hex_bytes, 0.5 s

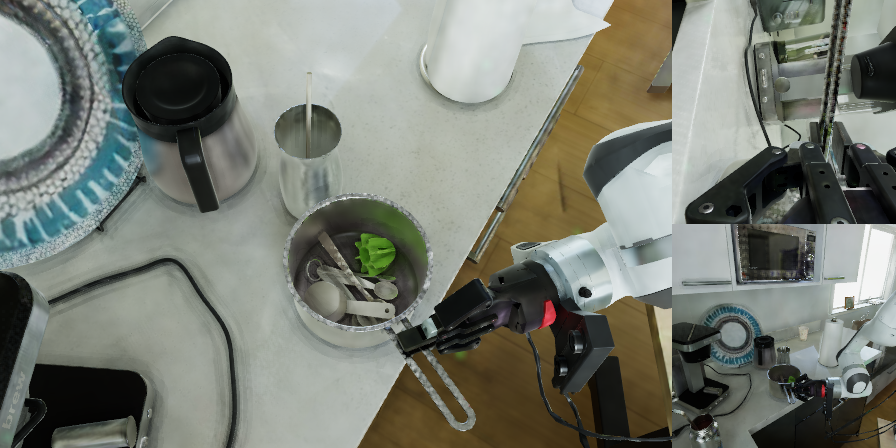R 81 645 183, -93 1 -37, -7 -99 13, 13. Camera 745, 0 89 45, 100 0 0

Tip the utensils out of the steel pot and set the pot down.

7FD8037FD7FF7FF80AFFF
